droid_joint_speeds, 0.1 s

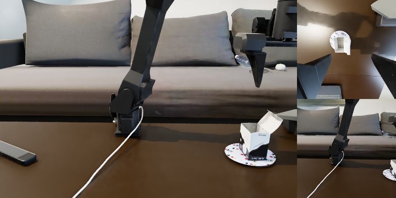R joints 67 107 103 -87 0 -113, 132 314 160, -2 -3 -100, 0 100 -3, 85. Camera 606 67 259, -96 -2 -27, -2 100 -1

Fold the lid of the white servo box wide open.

done
